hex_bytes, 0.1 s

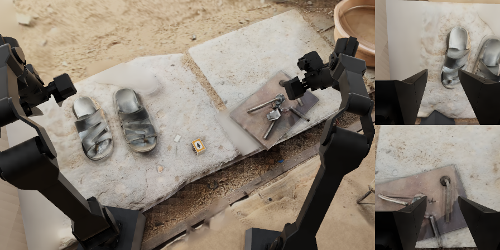R 373 808 532, -25 87 43, 89 3 45, 51. L -393 714 386, -4 99 9, 87 -1 49, 50. Camera 905, 0 91 42, 100 0 0

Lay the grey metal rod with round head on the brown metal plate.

7EB78F7238008008006C08008008008008008006C1
